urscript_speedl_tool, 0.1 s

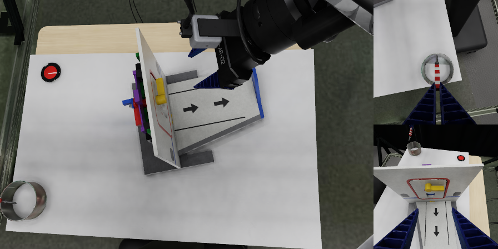R -61 580 229, -75 65 -13, -17 0 99, 61. L -560 700 -1, 47 88 -10, -21 0 -98, 9. Camera 856, -13 97 21, 99 13 0

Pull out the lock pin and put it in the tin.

speedl(in_tool([0.000, 0.000, 0.000, 0.00, 0.00, 0.00]), a=5) # right
rq_move(108) # right
speedl(in_tool([-0.020, 0.002, 0.030, 0.00, 0.00, 0.00]), a=5) # left
rq_move(255) # left
